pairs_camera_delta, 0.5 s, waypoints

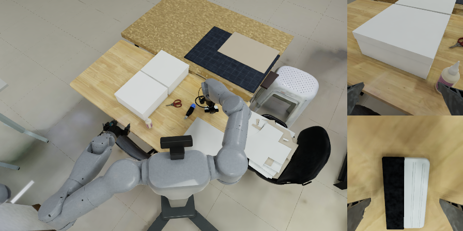R 263 -51 1436, 20 45 87, -8 -88 47, 78. L -299 49 1210, 18 -44 88, 98 18 -12, 83. Camera 1267, -2 -47 -89

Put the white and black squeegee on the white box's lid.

R: position x=-1 y=+1 z=+5 rotation rx=+0.3 ry=-0.2 rz=+0.1 grip=-74
